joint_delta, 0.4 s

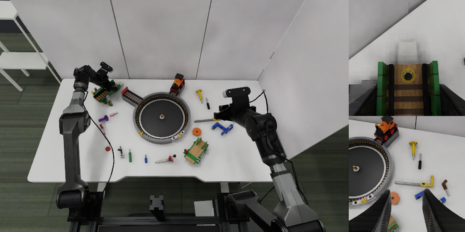R joints 11 62 -63 1 50 0, 300 -241 317, 70 18 -69, 23 -97 -2, 33. L joints 6 153 -145 -22 65 50, 603 298 48, 37 -30 -88, -61 -79 1, 60. Camera -106 -36 939, 51 -2 -86, 1 -100 3

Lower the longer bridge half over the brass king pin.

R500500500500500500501 L439344640562473369459
